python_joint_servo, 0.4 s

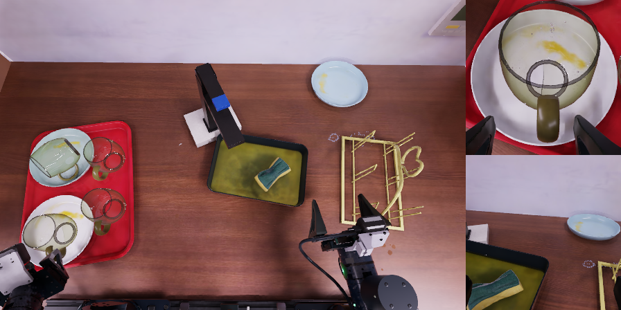R joints 0 2 0 -4 -7 -1, 246 -222 181, 99 14 -9, 14 -99 2, 95. L joints 84 48 22 -33 36 46, 119 432 95, 62 35 -70, 48 -88 -2, 56. Camera 149 -1 707, 36 1 -93, 2 -100 0
right.servo_j([0.002, 0.030, 0.003, -0.064, -0.117, -0.023])
right.gripper.move(0.095)
left.servo_j([1.463, 0.830, 0.376, -0.583, 0.625, 0.799])
left.gripper.move(0.056)

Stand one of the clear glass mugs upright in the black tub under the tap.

left.servo_j([1.398, 0.893, 0.279, -0.415, 0.601, 0.720])
